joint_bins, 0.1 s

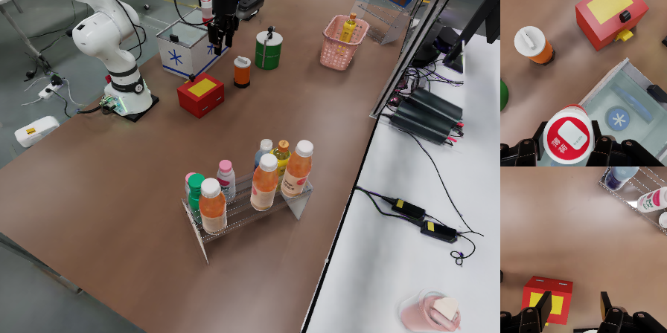R joints 0 -17 6 -120 -1 99 8, 439 -471 403, -7 -4 -100, -2 -100 4, 57. L joints -47 6 -38 -112 15 126 -47, 115 -85 316, 18 -15 -97, -69 -72 -2, 51. Camera 867 -1152 877, -24 54 -81, 88 47 5

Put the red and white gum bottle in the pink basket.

129 123 130 121 128 131 132 147 130 124 130 124 124 129 131 32
